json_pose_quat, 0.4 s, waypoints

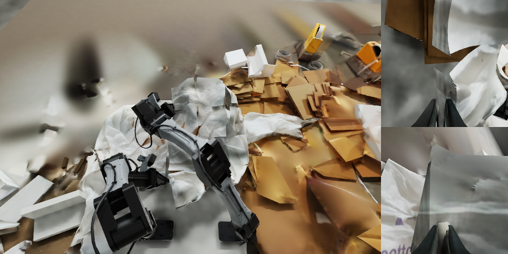R 486 122 205, 86 -35 -37, 5 -66 75, 9. L 166 129 125, 16 -80 -57, 1 -58 81, 9. Camera -93 41 916, 55 -1 -83, 2 -100 2
{"right": {"position": [0.486, 0.122, 0.205], "rotation": [0.348, 0.796, 0.224, 0.442], "gripper": 0.009}, "left": {"position": [0.166, 0.129, 0.125], "rotation": [0.457, 0.886, 0.041, 0.070], "gripper": 0.009}}

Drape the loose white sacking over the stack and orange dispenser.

{"right": {"position": [0.480, 0.112, 0.220], "rotation": [0.350, 0.793, 0.207, 0.454], "gripper": 0.000}, "left": {"position": [0.164, 0.131, 0.123], "rotation": [0.452, 0.889, 0.038, 0.068], "gripper": 0.000}}
